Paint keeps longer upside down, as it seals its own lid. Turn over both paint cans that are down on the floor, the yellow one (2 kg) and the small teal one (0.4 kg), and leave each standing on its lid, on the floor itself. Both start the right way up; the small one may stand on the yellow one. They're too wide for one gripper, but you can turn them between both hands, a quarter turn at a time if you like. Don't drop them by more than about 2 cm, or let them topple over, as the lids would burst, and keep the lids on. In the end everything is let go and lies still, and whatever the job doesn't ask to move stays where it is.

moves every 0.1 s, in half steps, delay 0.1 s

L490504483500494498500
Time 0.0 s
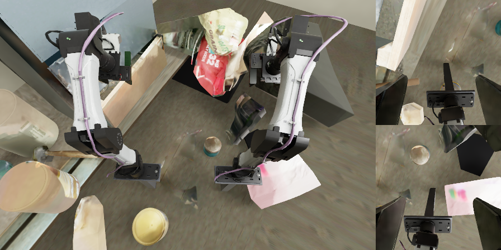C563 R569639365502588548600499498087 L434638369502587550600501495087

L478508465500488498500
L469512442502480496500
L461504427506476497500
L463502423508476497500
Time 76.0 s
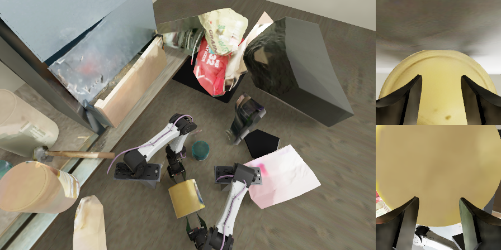C563 R505782257469553579408503462052 L488802303519584450592502539049

R524498471492504497500 L496502483
R525496473494502497500 L496502485498504498500
R525494473494502497500 L497502488
R525494473494502497500 L499502492
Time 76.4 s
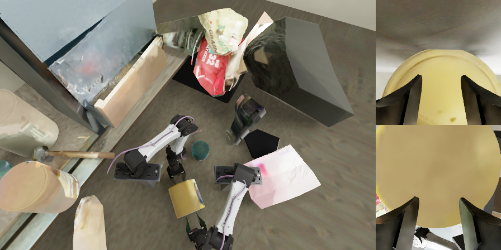C563 R505783257469553579407502462052 L487802301518584449593503537049

R525494473494502497500 L503500494
R525494473494502497500 L502500496
R525494473494502497500 L502500496
R523494477495504495500 L504500497
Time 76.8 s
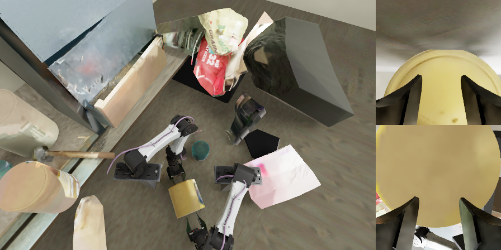C563 R505783256468553578408501461052 L486802301517584449593503537049

R516494482495506495500 L502500496
R507494489496506498500 L504500497
R501494490496504498500 L504500498
R499494490 L504500500
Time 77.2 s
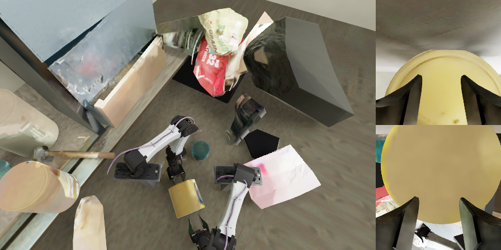C563 R508783255469555578407502462052 L486802301517584449593503536049

R497494492 L504498500
R495494491
R495492491
R495492491
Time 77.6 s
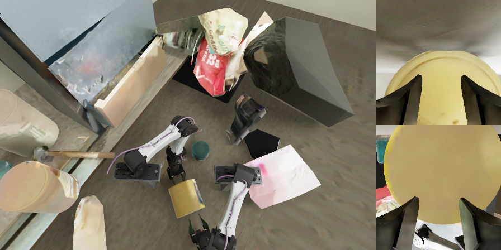C563 R508783255471555578407503463052 L486803301518584449593502536049

R495494493
R496496498
R500500504
R501502508
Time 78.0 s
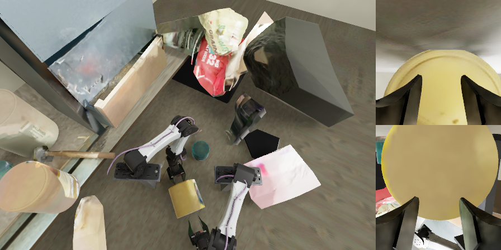C563 R508782253470556577407502463052 L487802301518584449593502536049

R499502506
hold
hold
hold
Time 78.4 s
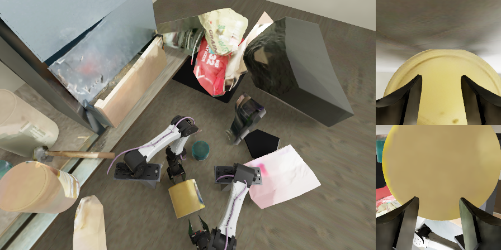C563 R508782254470556578407502463052 L487802301518584449593502537049

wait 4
R493504505498498504500 L506502499502498498500
R487504510495498507500 L512504497502496498500
R485500520497496508500 L513506495
R483494520497498508500 L513506494
R480490518495498507500 L511506489
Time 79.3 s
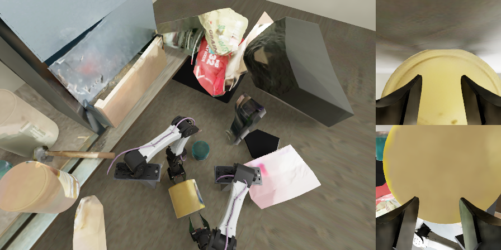C563 R509782258470554579408503462052 L488803300519584449593501537049

R478488517495498507500 L510506487
R480486518495498507500 L508506483
R479488520497498508500 L507504479496496503500
R480480532505498507500 L501504474494496503500
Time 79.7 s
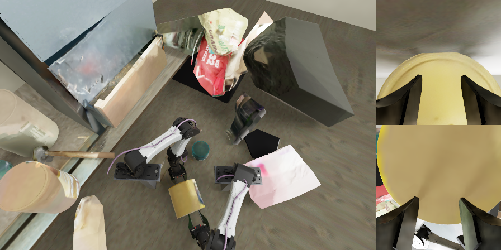C563 R508780260469554578407501462052 L489804301520586452593499536049

R482470546513498506500 L496502469493498505500
R479458554521496507500 L490498469491500505500
R476448562529496508500 L482494470489502507500
R474444567535496506500 L477488471485504504500
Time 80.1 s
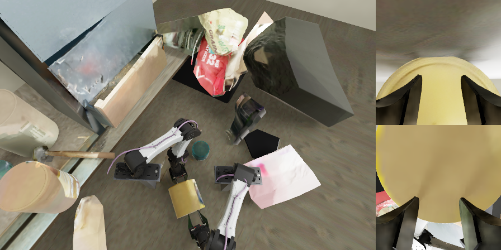C563 R507779260468557576407497463052 L490805301519587455593498536049

R469440575537494507500 L473486473483504504500
R466438580540492505500 L471484474479504506500
R463434588542492505500 L469480476477504505500
R463436588542490505500 L469476476475504505500
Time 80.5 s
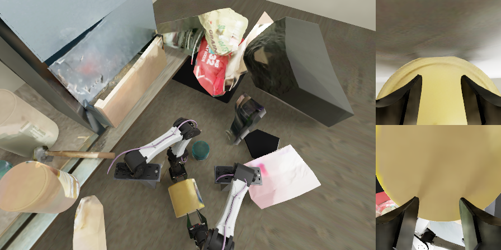C563 R505777262469556576406496465052 L489805302519587454594497535049

R465440588540490505500 L469474476473504505500
R467444587538490503500 L472470479471504505500
R468448585536490502500 L474468479471506505500
R470456581532490502500 L474466481471508503500
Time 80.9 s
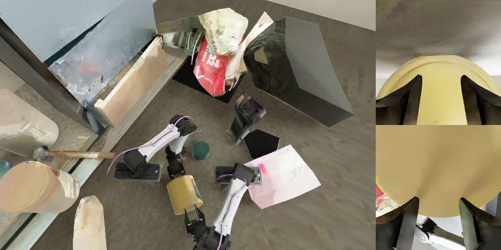C563 R502772268467550580407495465052 L487804304520585452593498535049

R473462575528492499500 L472466480471508503500
R476472566520492498500 L463460487473512505500
R479482554514494498500 L454454494475514509500
R481490542506496497500 L448442514476514511500
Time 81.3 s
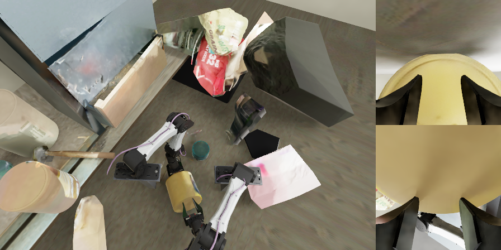C563 R500766275466543584407499463052 L484803306519583448594499533049

R484496534 L449432536481512510500
R487502527500498500500 L463442540487512508500
R487502525498498500500 L473440553491508505505
R485502524496498502500 L481436560492506503505
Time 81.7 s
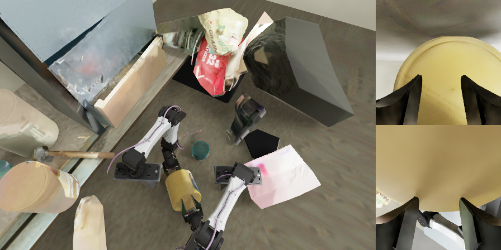C563 R498764278466542584408502462052 L478796309517578440595504532050

R485502526494498501500 L484424569490504503509
R483502526494500501500 L485418577490500503506
R481502526494498501500 L490408565488500501511
R481502526492500501500 L492402551486500498507
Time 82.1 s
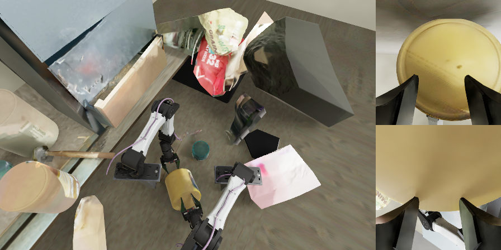C563 R497763281466544583408502461052 L477786317521575438594503535060

R481502524492500501500 L500404534484500498510
R483504524492500503500 L508410521482498496506
R483504522492500503500 L516412502479496493510
R483504520492498503500 L522410489477494489507
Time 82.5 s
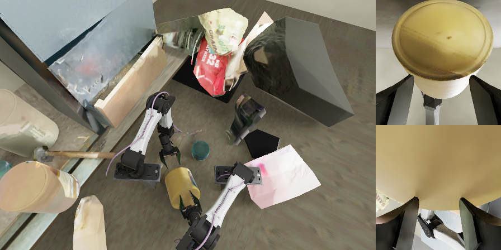C563 R496762284467547582408503461052 L478776323524572435593501536072

R483504520492500503500 L532416470475492487509
R483504520492500503500 L541422459474492485506
R483504520492500503500 L548436451474492485506
R486504518491500505500 L555444446474492485500
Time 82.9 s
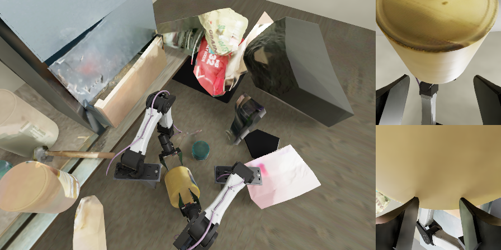C563 R495761286468549581408504461052 L481768318531564430592498539082

R486504516493500505500 L550454440473492489500
R488504515493500505500 L544466439475494491500
R488504513493502505500 L535478444477494493500
R491506509493502505500 L524488465482494498500
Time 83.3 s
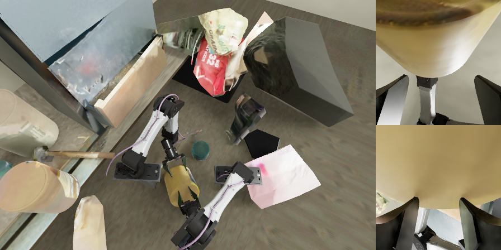C563 R494760288468550580408504461052 L488762307535553423592496539084

R489506507495500505500 L508492469485498504500
R487506506495500507500 L497492471489502507500
R485506506493500507500 L490494469489508509500
R485506506493500507500 L488496468491508509500
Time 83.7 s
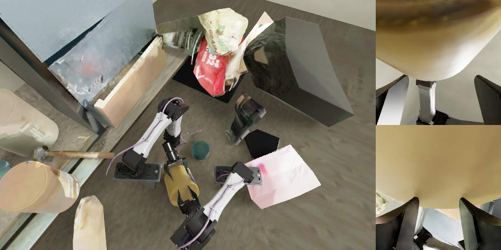C563 R494760289468550580408505460052 L489761303535549420592496538084

R487504510493502507500 L490498483493504509500
R488504513495502507500 L491496495495502509500
R490502515495504507500 L490498503497502508500
R492500517495504507500 L489500507497502508500
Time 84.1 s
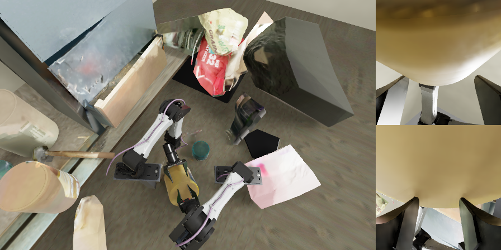C563 R493759291468551580408505460052 L488761301533548419593497536084

R496500520495504507500 L487500508497502510500
R496500518497504506500 L487500510499502510500
R496502514497504506500 L487500508499504510500
R497504510497502506500 L489500505497506508500
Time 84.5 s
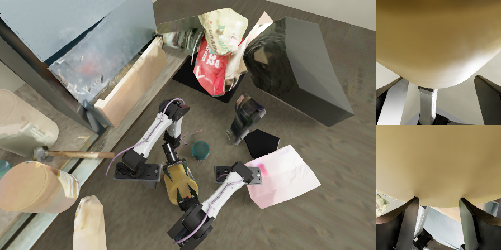C563 R493759292469551580408504461052 L488761301534548419593498537084

R497504508497502506500 L490500503497506508500
R497504508497502506500 L492500503497506508500
R497504508497502506500 L490498501497506508500
R497504506 L490498499497504508500
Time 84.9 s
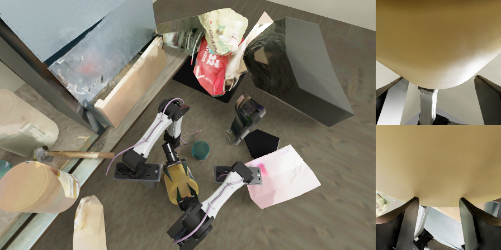C563 R493759293469551580408504462052 L488761302533549419593498537084

R500504502 L492498499497502506500
L494498499
hold
hold
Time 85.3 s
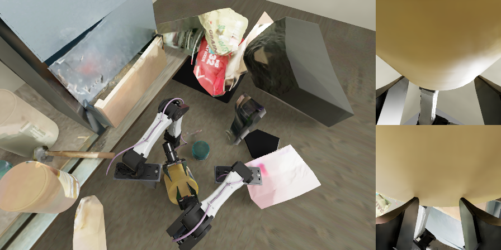C563 R492759294468550580408502462052 L487761302530549418594501535084

hold
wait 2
R483500508503496504500 L487502506500504502500
R466496516507492509500 L472502513502510504500
R464496530511494509500 L471504523501508506500
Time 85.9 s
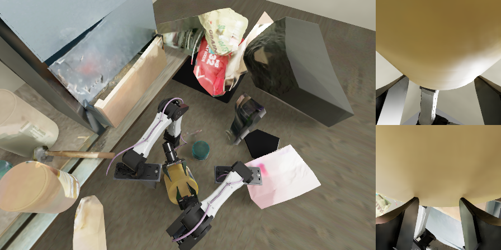C563 R492759294468550580408502462052 L486761302530549418594502535084

R467494538513496508500 L473506527503506504500
R488500533508500503500 L479508522502504504500
R508506531507504495500 L484508516502502502500
R536512502495508487500 L487504506
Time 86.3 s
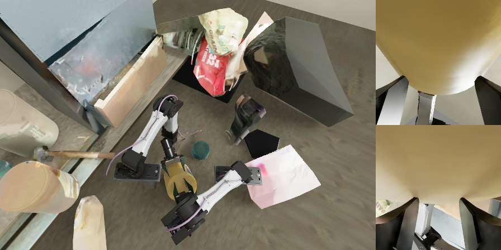C563 R488759299468548582407500464052 L484762309530551419593501536084

R557516477488514480500 L490500501496504502500
R563518449480512479500 L490500497494504501500
R559514427476508479500 L489498495492504501500
R545506429480506485500 L489496493494504501500
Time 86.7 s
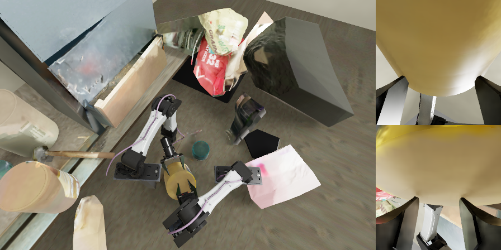C563 R495762297476556579405504468052 L483763310531550419593501536084

R529510425479504491500 L488498497494504501500
R518520422478502495500 L488500499494504501500
R515516441486500496500 L489498495494504501500
R513522441486498496507 L489498493494504503500
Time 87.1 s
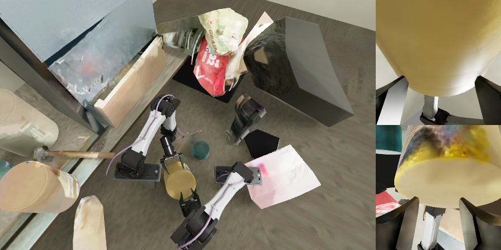C563 R498766285477567571406503467052 L483763312531549419593500536084

R513530443485496494507 L491498495494504501500
R507552442480494496512 L488500497492504501500
R503570444478492497508 L486500498490504501500
R502562464486494496505 L487498494492504503500
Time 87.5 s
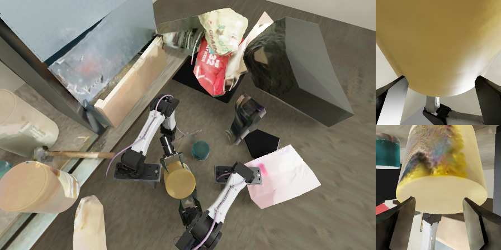C563 R497771276476574563406499465063 L482763313531548418593500536084

R502570486491492495507 L489498493492504503500
R498572502495488495506 L491500495494504501500
R489582511493486495510 L491500495492504501500
R480586518492486497506 L489500495490504501500
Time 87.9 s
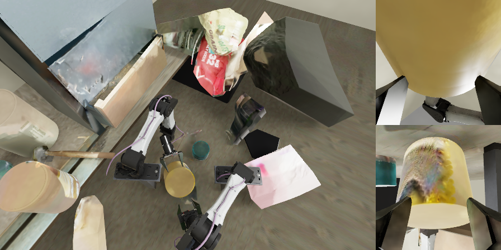C563 R496780273474579556408497462072 L481764315531546417593501536084

R469580537496488498509 L489500495490504501500
R462574550500488500505 L489500493492504501500
R469556543502488502500 L489500491492504501500
R467546552508488503500 L493502491494502501500
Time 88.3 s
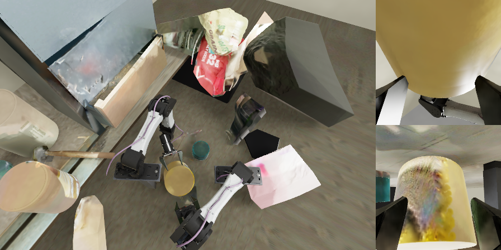C563 R493791279474581553409497459081 L481765317532545416593500535084

R464536560511488505500 L493502491492502501500
R472528551513490506500 L494500487494502501500
R476526562514494504505 L494502487492502501500
R478528566514494504505 L491504489494504503500
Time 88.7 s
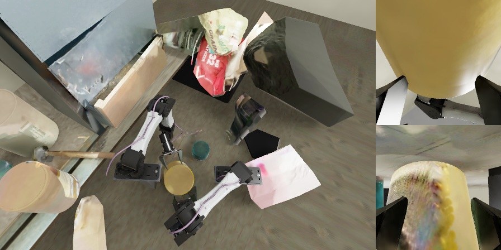C563 R489796288473580554409498458082 L480765319532544416593500535084

R481528558512494503500 L492502487492504503500
R491528553506498499500 L487506490495504505500
R499526542502498496500 L484510496497506506500
R498522536498500496500 L481516504499504506500
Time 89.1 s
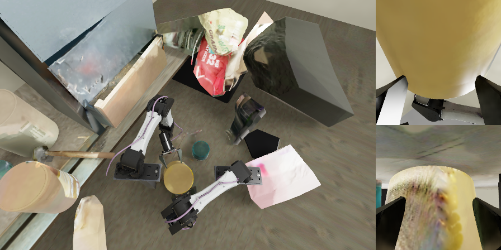C563 R488800295475581554409499459086 L479766321532545416593500536085

R498520532497498496500 L479520509499506508500
R498518530497498496500 L479526509501504508500
R501514528 L481528508501504508500
R503514527500496498500 L484526502501502508500
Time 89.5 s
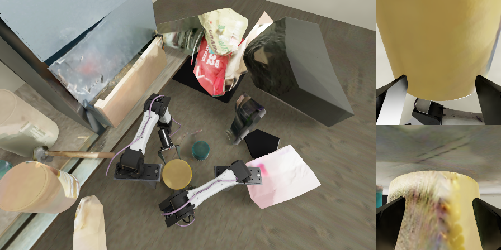C563 R487802298479584550408499462086 L476770328530551420594500535085

R503512525500496498500 L486526498501502508500
R505510523 L487528494501500510500
R508510521502498498500 L489528493499500510500
R510508519504500498500 L489524489499498512500
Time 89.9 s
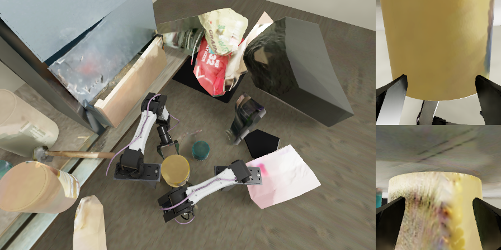C563 R487802301480585548408500462086 L474777336529561426594497534086

R510506519506500499500 L489524493503498512500
R514506518506502499500 L485534504510498515500
R520506517506506499500 L486544518518500516500
R527502509508508499500 L483542536530498516500
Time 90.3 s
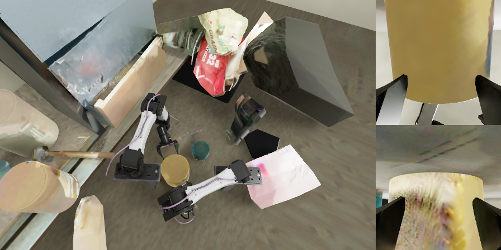C563 R487803301480586548408500462086 L473779337527563427594500534086

R536496502510510497500 L482534548536496517500
R538478499518508500500 L485518555540496515500
R536460498526506501500 L492500567544496515500
R527448497530502504500 L498490568543498513500
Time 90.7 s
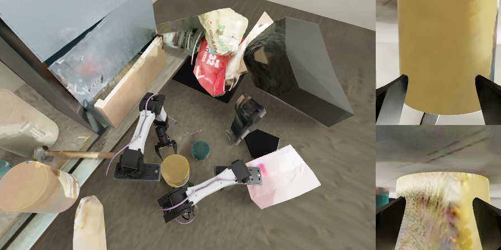C563 R490802301482584550406501465086 L470782337523571433594503535086

R518440500528502505500 L502490565537498509500
R506440501525502507500 L505492557532498506500
R500444500521502509500 L504496547528498505500
R497456496517500508500 L505492541522498505500
